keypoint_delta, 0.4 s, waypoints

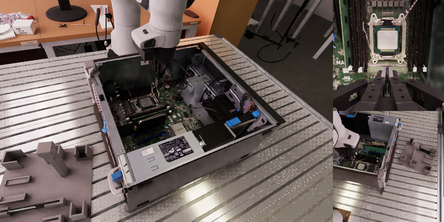R 24 416 493, 0 100 0, -45 0 89, 2. Camera 525, 9 75 66, 99 -12 0

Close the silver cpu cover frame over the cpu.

R467515482497499505501499496
